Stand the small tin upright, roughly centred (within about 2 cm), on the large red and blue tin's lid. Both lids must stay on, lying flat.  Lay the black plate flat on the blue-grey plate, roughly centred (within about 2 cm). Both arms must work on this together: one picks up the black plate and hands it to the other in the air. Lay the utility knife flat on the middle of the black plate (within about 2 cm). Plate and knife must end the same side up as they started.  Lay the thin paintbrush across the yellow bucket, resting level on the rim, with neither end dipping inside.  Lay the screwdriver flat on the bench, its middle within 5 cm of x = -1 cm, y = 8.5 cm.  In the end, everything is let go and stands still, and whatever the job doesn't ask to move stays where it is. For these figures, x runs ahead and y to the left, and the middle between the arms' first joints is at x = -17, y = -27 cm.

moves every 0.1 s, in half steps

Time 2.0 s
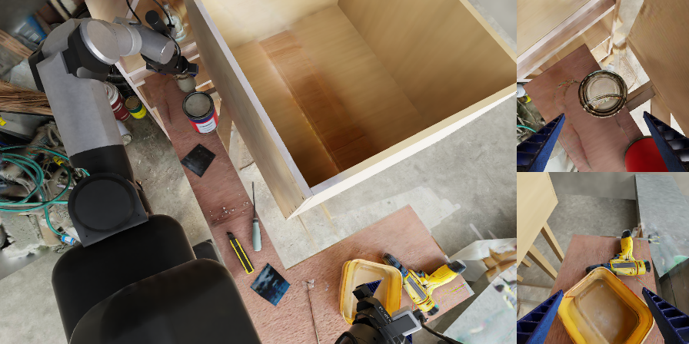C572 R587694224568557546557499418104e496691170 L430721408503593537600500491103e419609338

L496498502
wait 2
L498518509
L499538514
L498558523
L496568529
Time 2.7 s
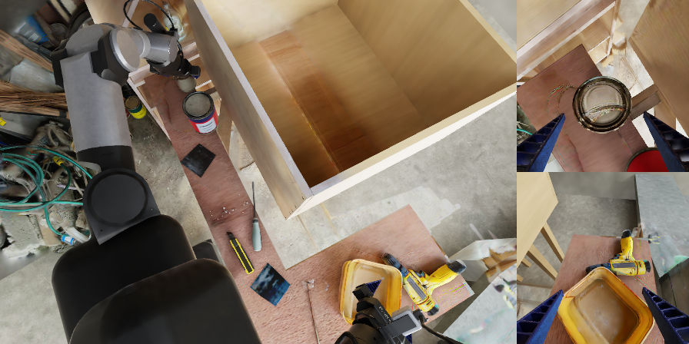C572 R587694224568557546557499418104e496691170 L431730412504593537600499491103e425615341

L496556525
L494538518
L496516512
L498506503
hold
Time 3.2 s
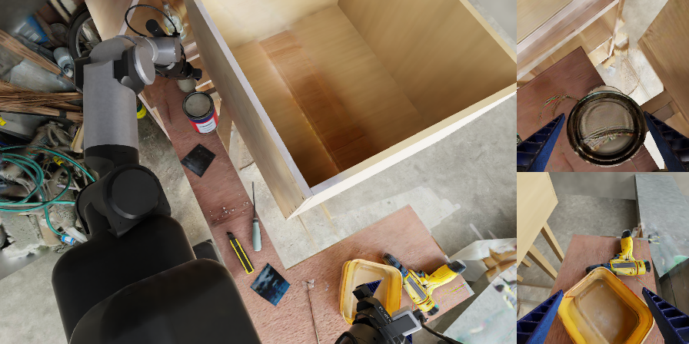C572 R587694224568557546557499418104e496691170 L430736415503593537600500491103e428625342

hold
hold
L501500498500500500460
L501500498500500500460
L500500500500498500465
L497500500500498500483
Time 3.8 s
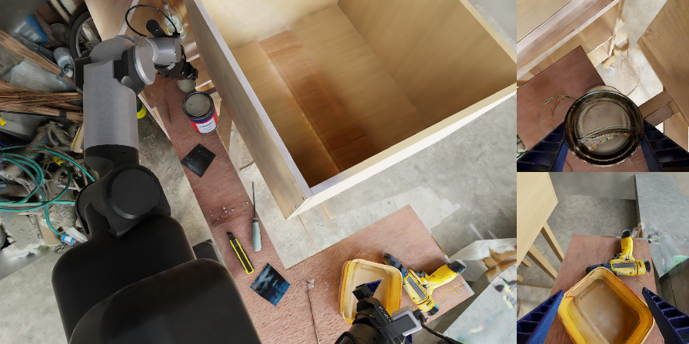C572 R587694224568557546557499418104e496691170 L430736414503593537600500492073e428624342

L500500500500500500483
L502500501500500500483
L500480500
L500458500
L500418503
L503392500
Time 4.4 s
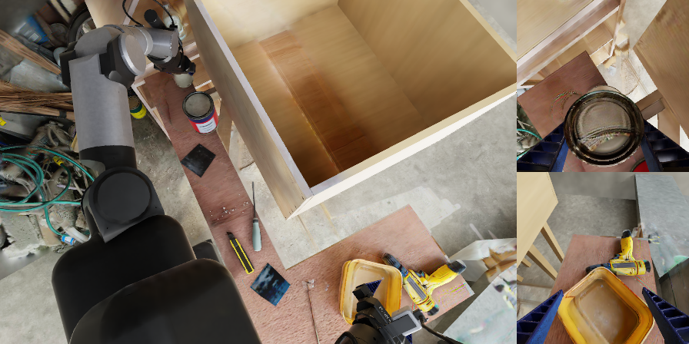C572 R587694224568557546557499418104e496691170 L429725415502593537600501492073e424616341

L509382494501502498490
L513426490
L521416486499504494490
L532414451498514496490
L552418427499522494490
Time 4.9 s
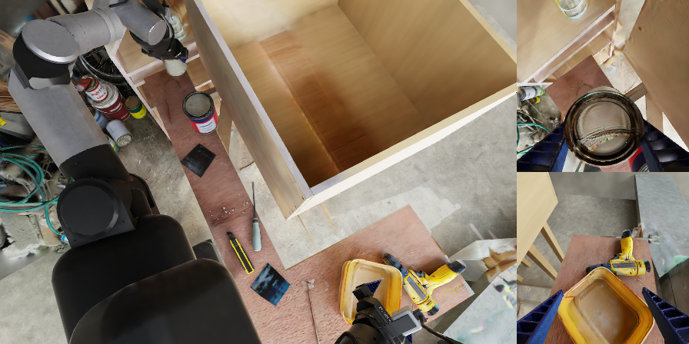C572 R587694224568557546557499418104e496691170 L431702408503593536599502486073e404606332

L576456392499534494490
L575482381501538496490
L563502372498538499490e456486459
L561502383500536500490e468486466
L545510406500528500490
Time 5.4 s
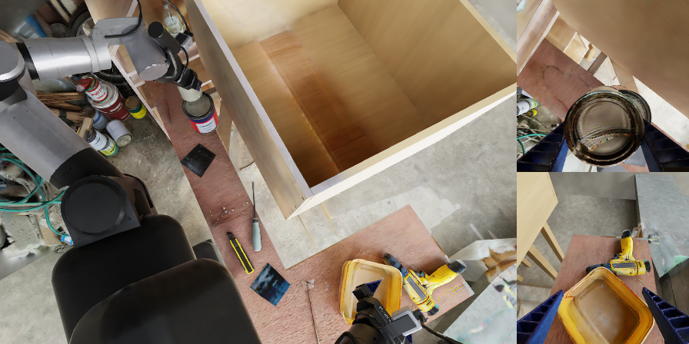C572 R587694224568557546557499418104e496691170 L447699380515593533590501457073e391604322

L535516426500522497490
L519524462501510498490
L506528485
L502518497
L501506498
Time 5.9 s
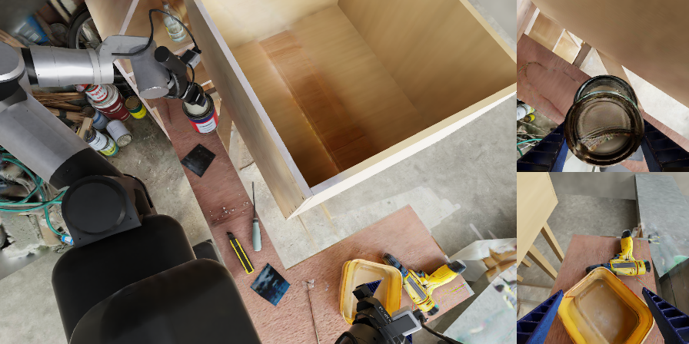C572 R587694224568557546557499418104e496691170 L450704373518593533587501451073e390605321

hold
hold
L503500500500502500532
L503500500500502500532
L500500500500500500524
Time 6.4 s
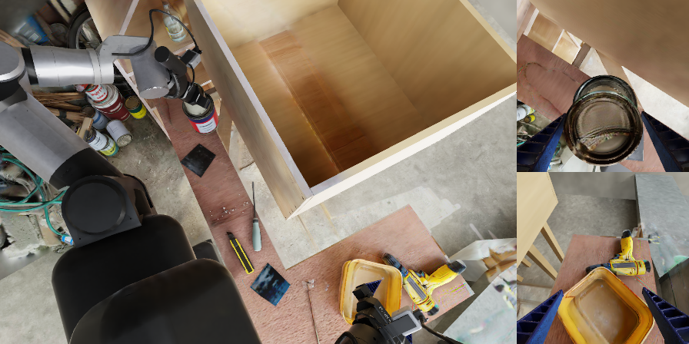C572 R587694224568557546557499418104e496691170 L450704373518593533587501450100e390605321

L500500500500500500505
hold
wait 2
L498480496493500502500
L494460491487500508500
L493452480482500511500
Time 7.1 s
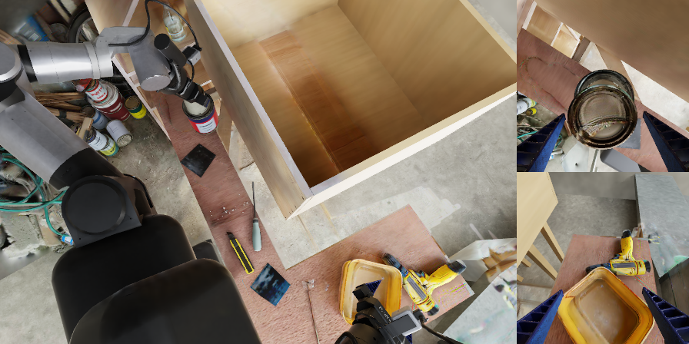C572 R587694224568557546557499418104e496691170 L449699370514596525587501450102e391604322

L494456461476502515500
L498502439478506513500
L501546423482508511500
L496584402482508511500
L497598400484510511500
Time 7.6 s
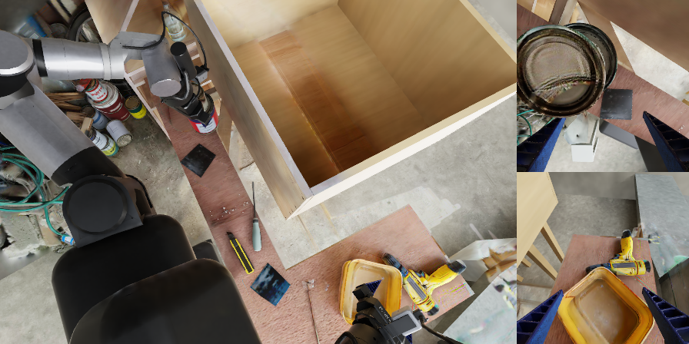C572 R587694224568557546557499418104e496691170 L449707353505600509584501446102e396603326

L495608401484510511500
L494610408486510509500
L492600437490506507500
L492590461494504505500
L492564487
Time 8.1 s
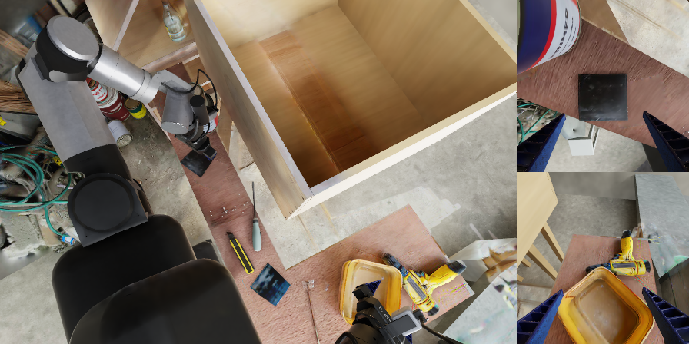C572 R587694224568557546557499418104e496691170 L449731337500600500581500441102e413606336

L491544496
L494522501
L496506499
hold
hold
L499520502
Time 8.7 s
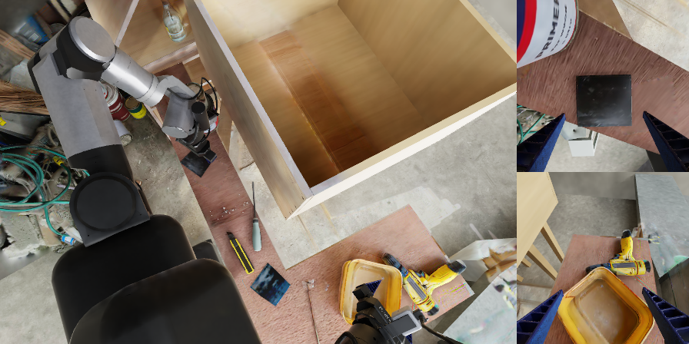C572 R587694224568557546557499418104e496691170 L448736337500600500580500441102e417608338

L500540503
L498542503
L498536503
L498524503
L496514502
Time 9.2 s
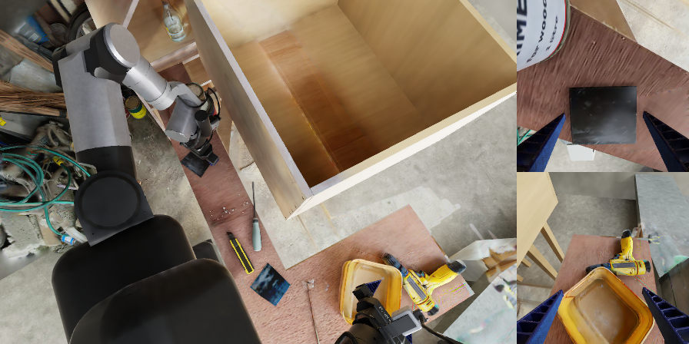C572 R587694224568557546557499418104e496691170 L449744337500600500580500441102e426612341

L497504500
hold
hold
hold
L498500499500498500465
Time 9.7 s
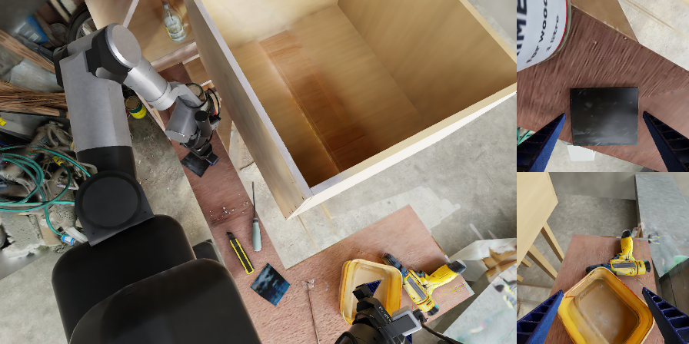C572 R587694224568557546557499418104e496691170 L449744337500600500581500441097e426612341

L498500499500498500465
L500500500500500500478
L500500500500500500483
L498500499500500500484
L498500499500500500484
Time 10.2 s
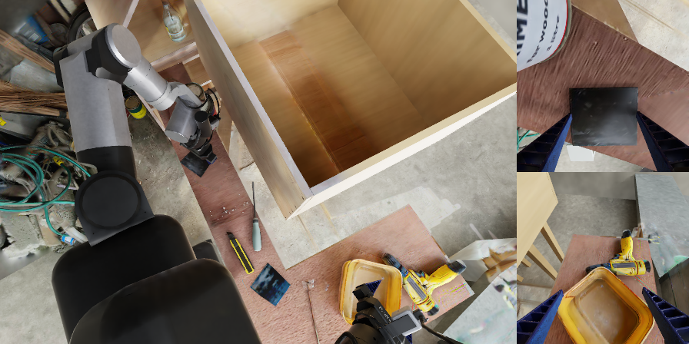C572 R587694224568557546557499418104e496691170 L449744337500600500581500441085e426612341

hold
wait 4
R484506505506504509500 L502484497
R466510509510510520500 L505466494500496500490
R434518518520520537500e501500516 L531458458498484499490
R412524527526528549500e499500522 L551460426497472498490
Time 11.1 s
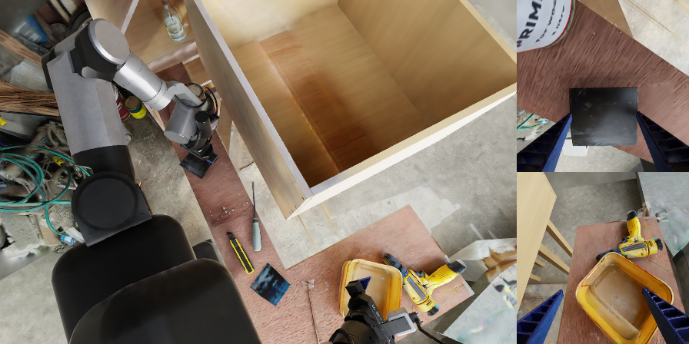C572 R577698226561565545545519413104e496692172 L451738332499600500586501449085e424610340

R393530532524534558500 L568470396495466496490
R385530536525540564500 L570480390497462498490
R383530539523544562500e573480410 L573486380497464498490
R380538530516546565500 L572486381496462499490
R362546531513554572500e601458403 L570486380494462498490
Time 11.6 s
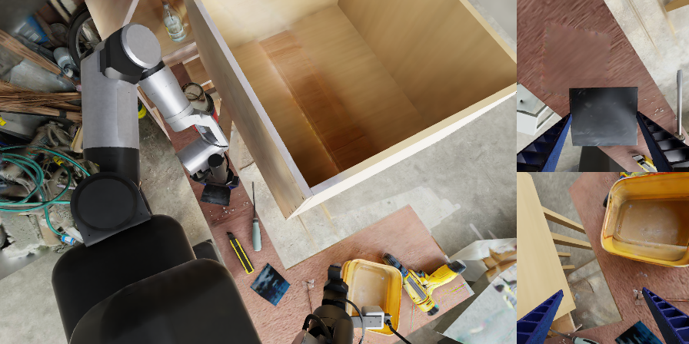C572 R553704234539581543498548412104e503690167 L469734304501600498599499486085e440614341

R343552532511562581500e589456432 L571488383496462499490
R333556532507570588500e573464463 L567488380496460499490
R326558532501576591500e543480490 L572486381496460499490
R329558531495578589500e520494513 L569486384496462499490
R333556532492576584500 L570488390496462499490
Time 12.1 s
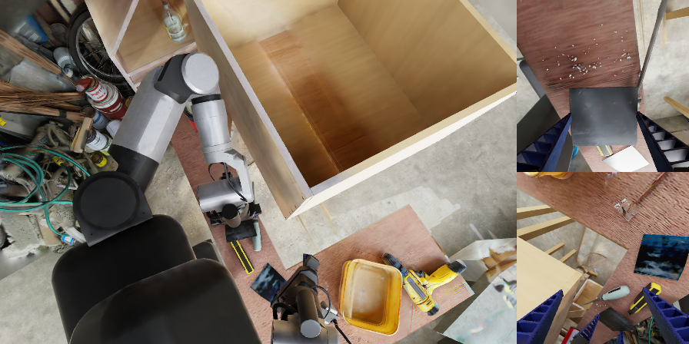C572 R522714242507593537432532433104e512686162 L486731275502600495597499525085e466625335

R361544528490562567500 L559492409496468499490
R396532522488540549500e480512523 L549492424497474500490
R440520513491524528500e497502510 L534494448499482502490
R462512511494516518500 L528496463498490499490e524524478
R478504506498508509500 L514498485e506516492
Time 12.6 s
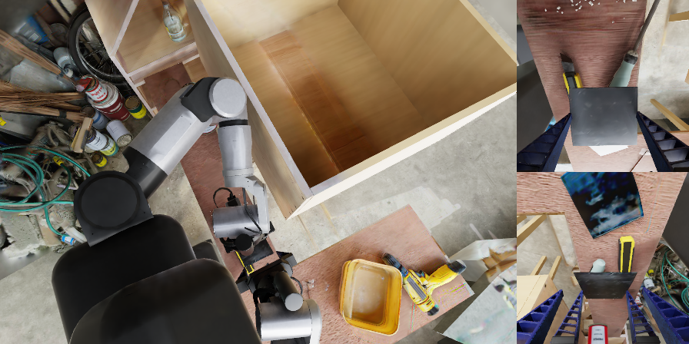C572 R502720246486594531410501457104e508688166 L495729260503600494591500542085e479632326

R492502501e504498498 L505500494
Re509496494
hold
hold
hold
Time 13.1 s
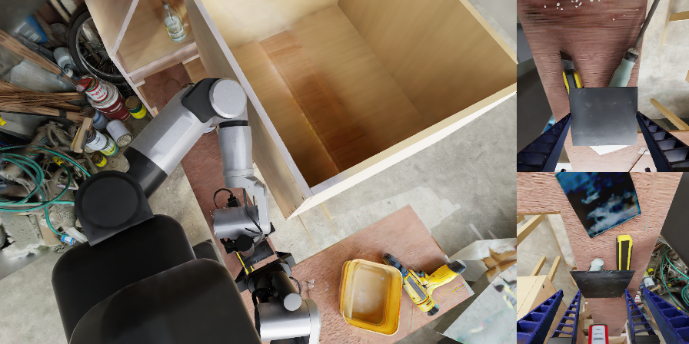C572 R501721246486594531409500458104e508688166 L495729260503600493591500542085e479633326

hold
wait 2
R496510505
R494522511
R493534512e518492486
R492540514e523488482
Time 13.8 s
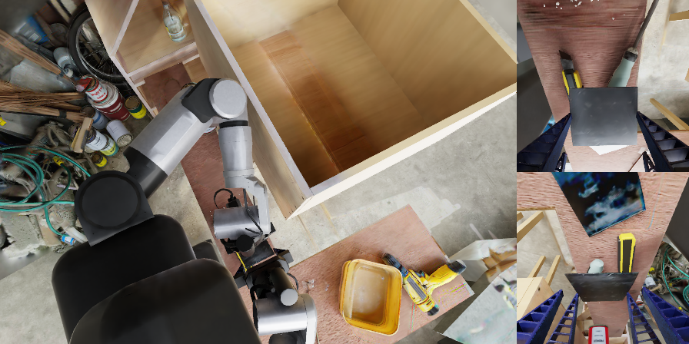C572 R500725249486594532409500458104e510687165 L495729260503600493591500542085e479633326

R497534508
R496524505
R499512502
R498506499e510494493
Re512494494
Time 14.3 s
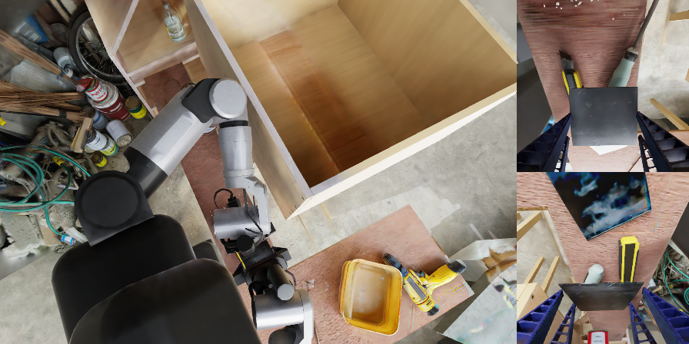C572 R500729250486594531409500458104e512686164 L495729260503600493591500542085e479633326

hold
hold
hold
R500500500500500500465
R500500500500500500465
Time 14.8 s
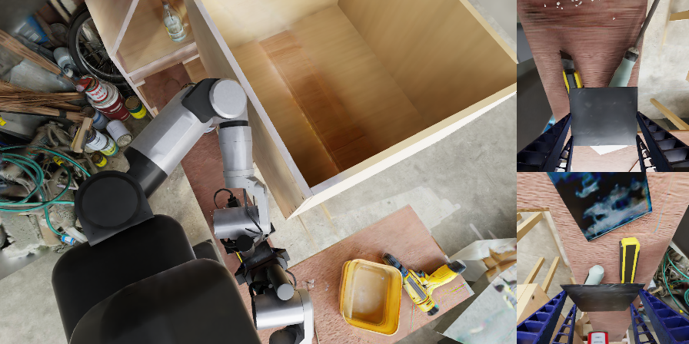C572 R500729250486594531409501458094e512686164 L495729260503600493591501542085e480633326

R500500500502500501475
R500500500502500501476
R500500500500500500476
hold
hold
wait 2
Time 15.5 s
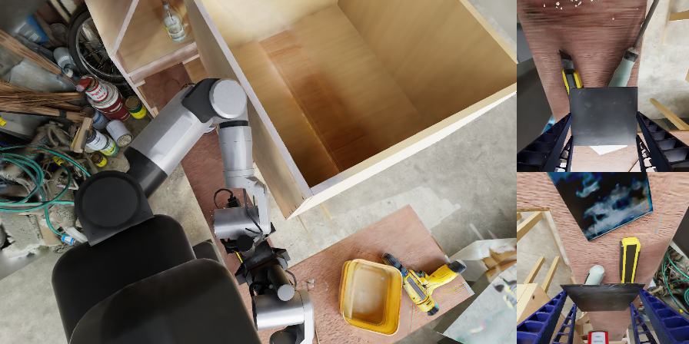C572 R500729250486594531409501458094e512686163 L495729260503600493591500542085e480633326

L500500500500500500519
L500500500500500500519
L500500500500500500515
hold
hold
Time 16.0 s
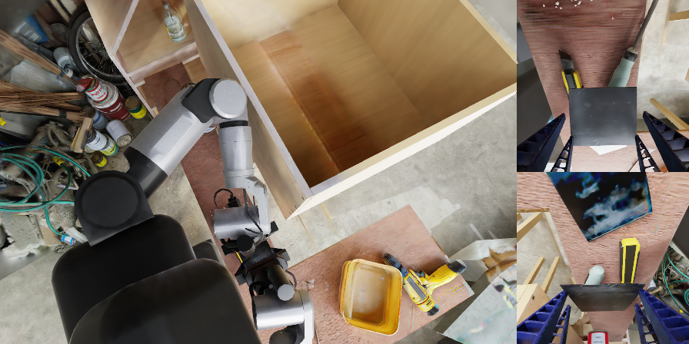C572 R500729250486594531409501457094e513686163 L495729260503600493591500542103e480633326

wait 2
L499488502502500501500
L499476504504502501500
R509504484502492501490 L507484518507518500500
R518508469502484501490e538474463 L512498531508532503500
R548518433499472502490e550454433 L516518542506536502500
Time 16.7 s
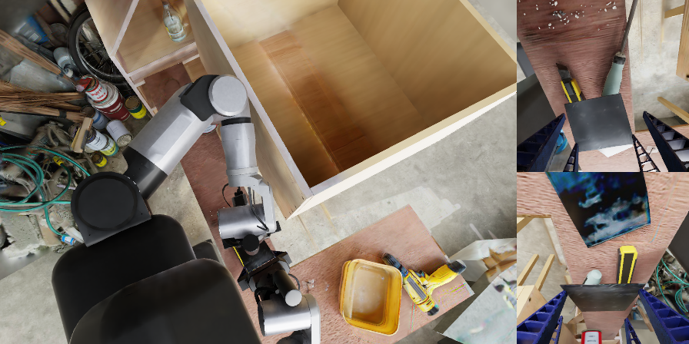C572 R501730245481593531414499449094e516682158 L497727264501600497596500526103e481630326

R561522413502456501490 L518530543504538501500
R573530407502458501490 L509528534504528501500
R567534408503460502490 L508520523504516501500
R553540430503472502490 L504510511502508501500e494512505
R537544450500484503490 L500504503e492512504
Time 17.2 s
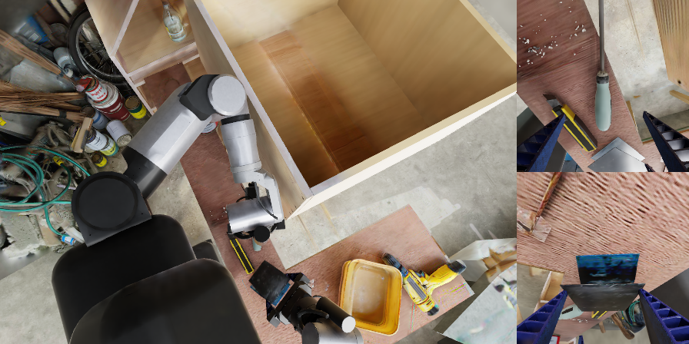C572 R515738225469592525438501422094e523672144 L499732270500600500600500508103e479630327

R515538476500492503490e490506497
R508534489e486512502
R501518498
R501506498
hold
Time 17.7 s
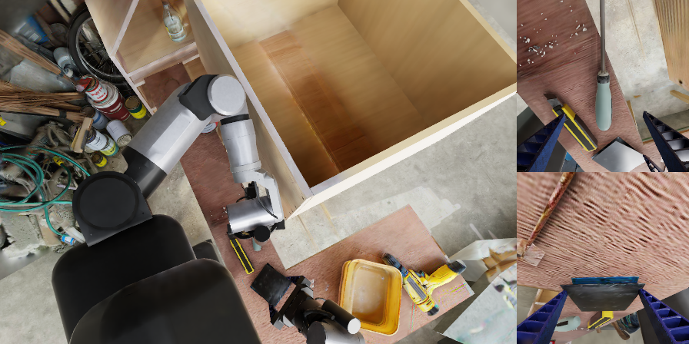C572 R516743223468591525439500421094e522673143 L499732270500600500600500508103e479631327

hold
R500502500500500500514 L500514500500500500460
R500502500500500500511 L500528500500500500460
R501488498493500492509 L498544499500502500464
R501474498489500484500 L498554499500502500484
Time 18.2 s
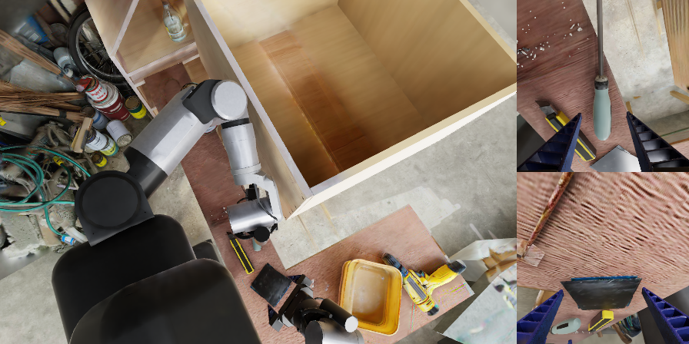C572 R517742223471593522438499422103e522673144 L499738270500600500600500507058e479634326

R500456500487496478500 L497544498499502502494
R502448497482496474500 L497530498
R502456501486496479500 L500514497e493522500
R499470504491496486500 L497506498e490520503
R501488498495498494500e522486511
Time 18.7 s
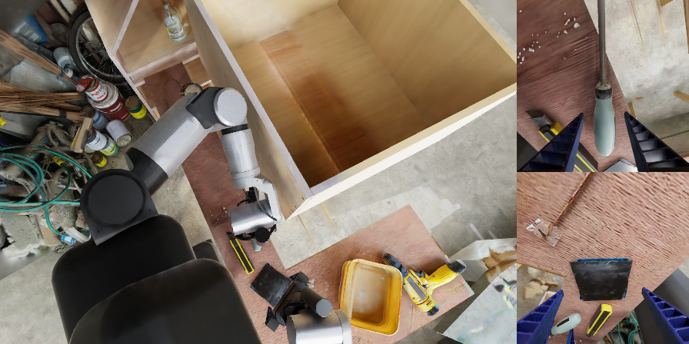C572 R517733223486598510439500421103e527672150 L499743269500600499600501507055e478640326

R502494501e517486500
R502500497
hold
hold
hold
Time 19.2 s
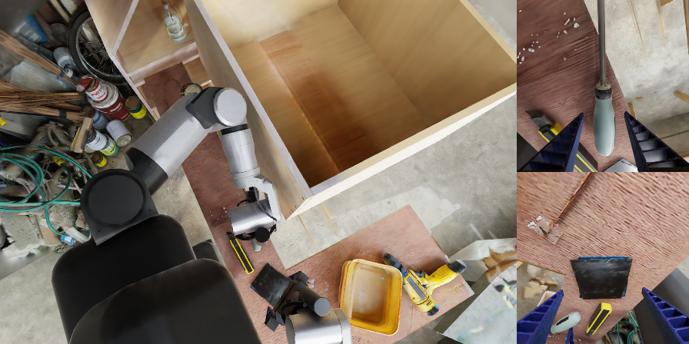C572 R516733223486599510439500420103e529670150 L499743269500600499600500507055e478640326

L502500501500500500460
L502500501500500500460
L500500500500500500468
L500500500500500500484
L500500500500500500484
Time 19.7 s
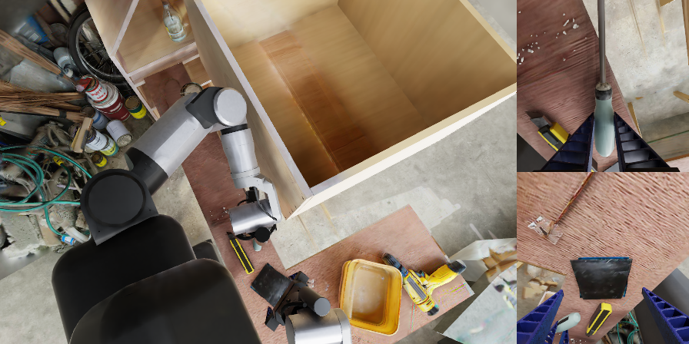C572 R517733223487599510439500420103e529670150 L499743270500600499600500506025e478640326

L500500500500500500485
L496484502
L494470505500498500490
L473466530500490500490
L451470556500484500490
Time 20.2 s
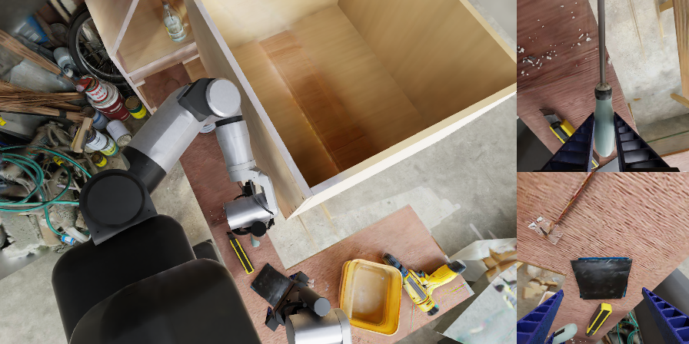C572 R517733223487599510439500420103e529670150 L496738275500600500599500511025e472635330

L427484577500480500490
L416496585499476502490
L409502591499474502490
L411502591499476502490
L416504582499476502490
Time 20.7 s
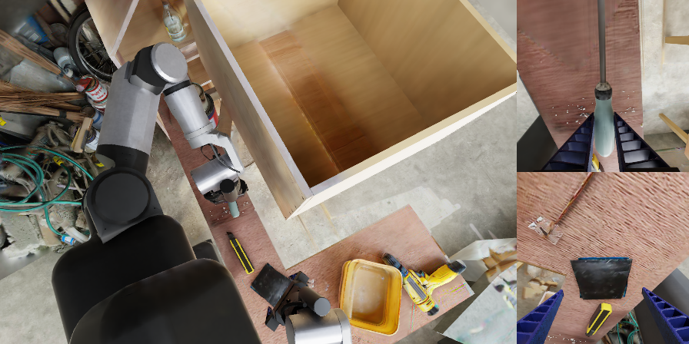C572 R517733223487599510439500420103e529670150 L476737298501600500595499532025e446625342

L425508576499478502490
L441514556499484502490
L456522545500486503490
L477524520499494502490
L490526510
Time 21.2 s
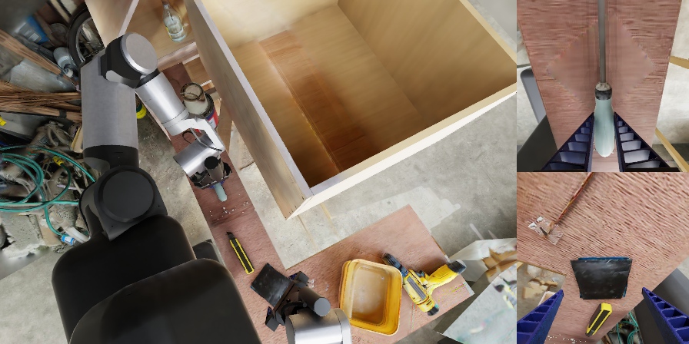C572 R517733223487599510439500420103e529670150 L465741310500600500591500542025e432621342

L498516499
L500506497
hold
hold
L500502497500498500524
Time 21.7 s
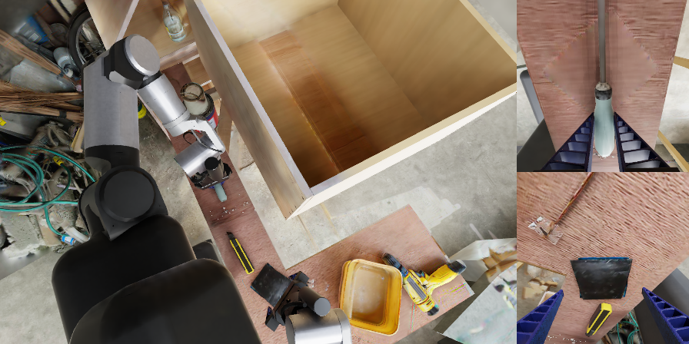C572 R517733223487599510439500420103e529670150 L465743310500600500591500542028e433622342

L500502497500498500523
L498500499500500500518
hold
hold
hold
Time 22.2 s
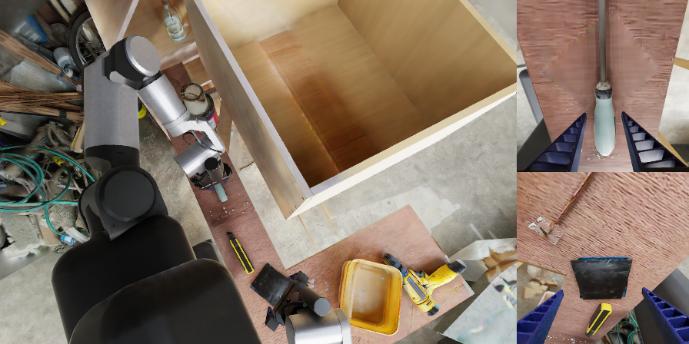C572 R517733223487599510439500420103e529671151 L465743310500600500590500543048e433621342

hold
R488500513498506499500 L500482497
R474500525495512496500 L500464497
R440498553494518495500 L503444500
R420498570492524494500e501528601 L504430501
R404496581492524494500e495526626 L506444499
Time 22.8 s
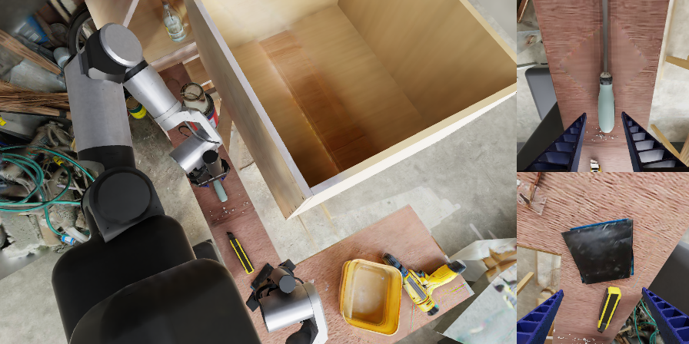C572 R505732234493600506426499433103e528676166 L464731310499600500590501543048e428614341

R407500580488526489500 L507462498
R417500570492524491500 L503482500
R431500558492518494500 L504494501
R457502538494514495500e502482574
R471500526496508495500
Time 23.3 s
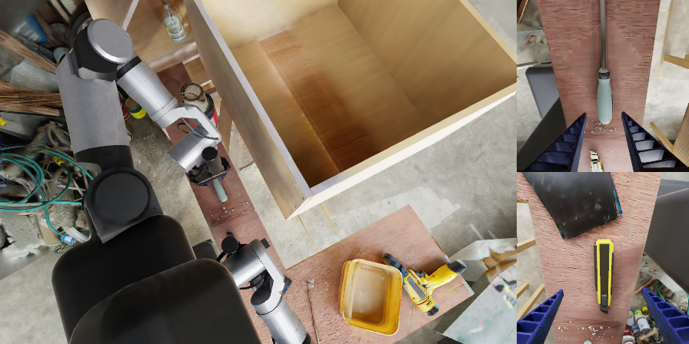C572 R488732249500600501414500449103e523678192 L464728310500600500590500543048e425612340

R489502512
R495500504e503494510
Re508494503
hold
hold
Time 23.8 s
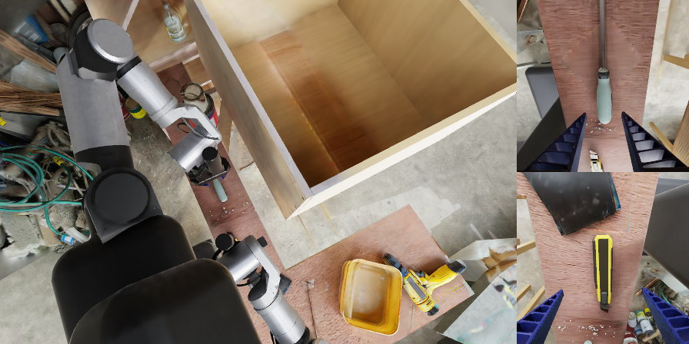C572 R487732250501600500414501449103e523677194 L465728309500600500590500543048e425612340

hold
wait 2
R500514500500500500460
R499528502500500500460
R500544497499500502465e515490496
R500552497499502502484e520486497
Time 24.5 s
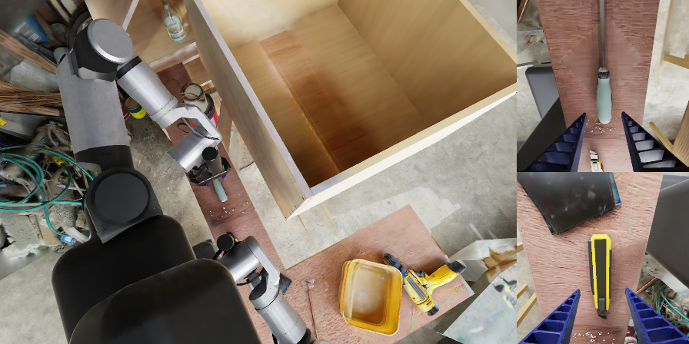C572 R486738251499600501414500449058e525676194 L465728309500600500590500543048e425612340

R507540498500502497494
R503526500
R501514498e510490507
R500506497e510490507
R504502501
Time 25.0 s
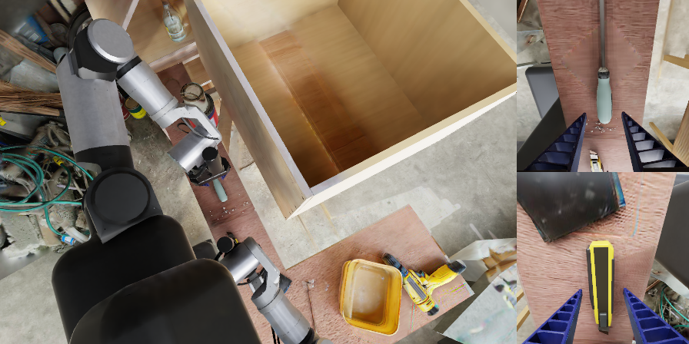C572 R487743250500600501413500450055e527675194 L465728309500600500590500543048e425612340

hold
hold
R500500500500498500460
R500500500500498500460
R500500500500500500469
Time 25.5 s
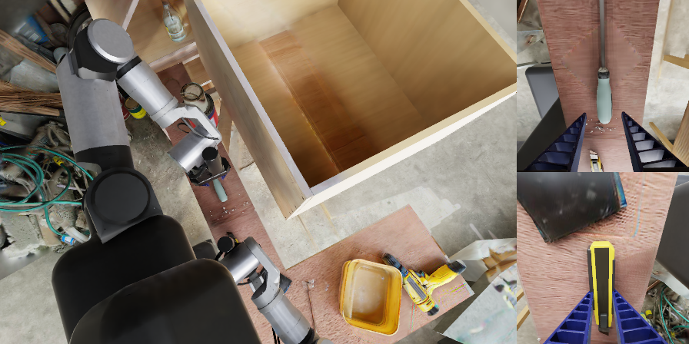C572 R487743250500600500414501450025e527674194 L465728309500600500590500543048e425612340

R500500500500500500486
R500500500500500500486
R500500500500500500486
R501486498
R505470496500498500490
R528464479500488500490e544462491
